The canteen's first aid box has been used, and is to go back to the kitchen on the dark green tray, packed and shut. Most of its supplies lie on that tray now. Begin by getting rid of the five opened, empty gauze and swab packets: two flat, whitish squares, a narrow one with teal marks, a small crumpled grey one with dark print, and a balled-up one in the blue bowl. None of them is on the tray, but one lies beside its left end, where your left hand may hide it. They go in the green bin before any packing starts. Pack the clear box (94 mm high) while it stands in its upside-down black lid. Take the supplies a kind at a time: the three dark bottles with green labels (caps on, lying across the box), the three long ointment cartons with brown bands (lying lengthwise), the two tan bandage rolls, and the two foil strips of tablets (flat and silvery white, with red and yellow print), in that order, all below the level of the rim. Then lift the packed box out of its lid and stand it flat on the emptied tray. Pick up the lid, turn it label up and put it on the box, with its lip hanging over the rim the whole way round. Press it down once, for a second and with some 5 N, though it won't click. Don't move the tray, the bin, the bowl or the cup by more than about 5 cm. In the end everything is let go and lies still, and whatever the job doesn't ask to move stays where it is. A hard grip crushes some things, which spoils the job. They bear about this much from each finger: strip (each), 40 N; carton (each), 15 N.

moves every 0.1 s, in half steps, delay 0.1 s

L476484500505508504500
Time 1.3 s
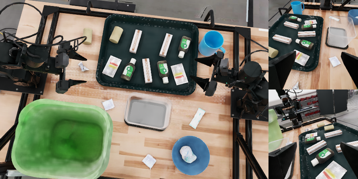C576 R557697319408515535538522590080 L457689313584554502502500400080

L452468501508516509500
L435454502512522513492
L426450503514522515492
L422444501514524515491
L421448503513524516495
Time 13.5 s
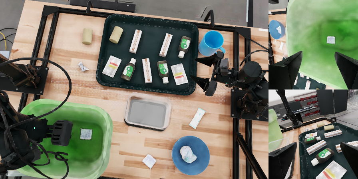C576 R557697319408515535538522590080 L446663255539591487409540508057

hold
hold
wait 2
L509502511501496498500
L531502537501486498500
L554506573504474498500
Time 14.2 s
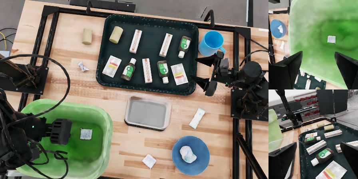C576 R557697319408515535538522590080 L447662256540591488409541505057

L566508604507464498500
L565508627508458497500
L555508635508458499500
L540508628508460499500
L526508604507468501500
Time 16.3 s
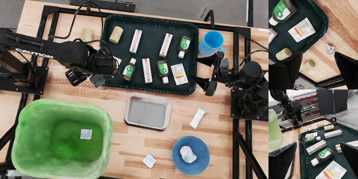C576 R557697319408515535538523590080 L458709324499596529418515445056

L412598553495478527500
L427570535496482520500
L453540518497490513500
L482516506499496504500
L497504500
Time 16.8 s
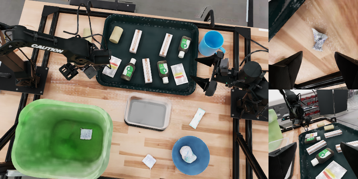C576 R557697319408515535538523590080 L441727335478594524426500432056

hold
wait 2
L500508500500504500500
L500516503500506500500
L497522503500506500500
L499522502500506500500
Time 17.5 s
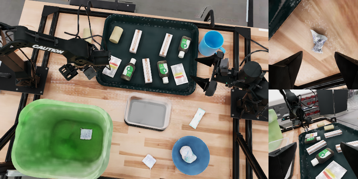C576 R557697319408515535538523590080 L441730335478594524425500434056

L499522502
L499522502
L499522502
L502522501
L500516500500500500494
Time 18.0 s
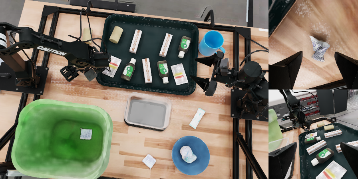C576 R557697319408515535538523590080 L441735335479595525423500436056

L500508500502500501494
L498504499500500503492
L500504500499500502495
L500504500500500500460
L500502500500500500460
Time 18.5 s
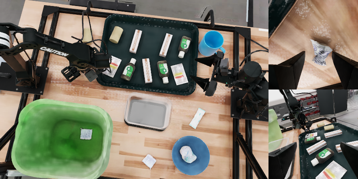C576 R557697319408515535538523590080 L441737335478594526423500436041

L497502500500500500465
L500496500498500499476
L500496500498500499476
L498498499500500500476
L498462499501502498490
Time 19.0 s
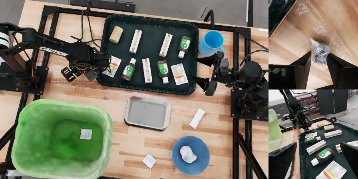C576 R557697319408515535538523590080 L441736335479595525423500436025

L497424500500502497490
L500396500496512489490
L500388500494520482490
L501384498493524478490
L498384499493522478490
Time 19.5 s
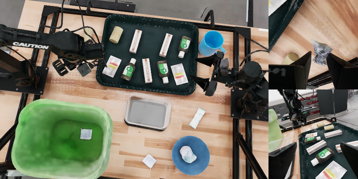C576 R557697319408515535538523590080 L441715335490596524418505443025

L500384500493522478490
L501384498493524478490
L503386487491526477490
L505388476491526477490
L508400448490526475490
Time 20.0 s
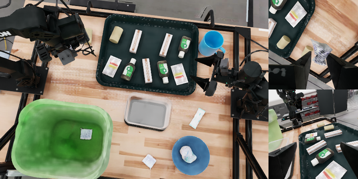C576 R557697319408515535538523590080 L441687334513598516410518460025

L507412427490524475490
L511424411491524477490
L510430406491524477490
L511434404491522477490
L511434404491522477490
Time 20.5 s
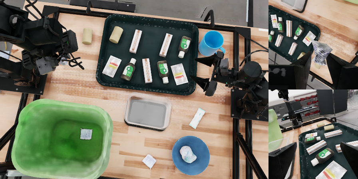C576 R557697319408515535538523590080 L444666314535594503409535478025

L511434404491522477490
L510434403491524477490
L510432406491522477490
L511432404491522477490
L511432404491522477490
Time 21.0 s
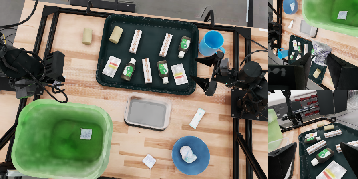C576 R557697319408515535538523590080 L446650290552584488415552493025

L510434406493522478490
L506458444495514488490
L502486483498504496490
hold
hold
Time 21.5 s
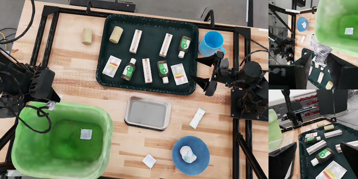C576 R557697319408515535538523590080 L448640276560577477421562500025

hold
hold
L505510494
L518534476502500504490
L532570451505502512490
L543610432508502518490
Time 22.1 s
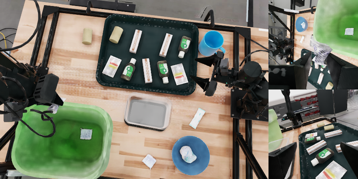C576 R557697319408515535538523590080 L450645273559578479420560501025

L541644425511500520490
L532672427513500522490
L517692438514500523490
L501698456514500520490
L483692474514500520490
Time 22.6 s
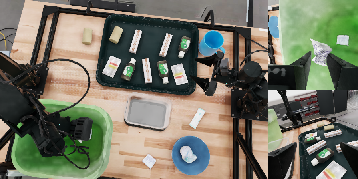C576 R557697319408515535538523590080 L457685257543589488411544507025

L471674494513500519490
L465648507513500516490
L468610512509500511490
L478564510506500508490
L492526506
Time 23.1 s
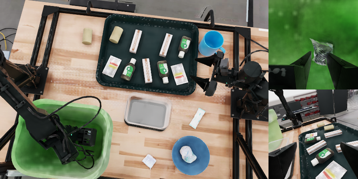C576 R557697319408515535538523590080 L450721257531595497406531511025

L500504500
hold
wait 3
R490484478498494493500
R478468458496488486500
R470456440494484479500
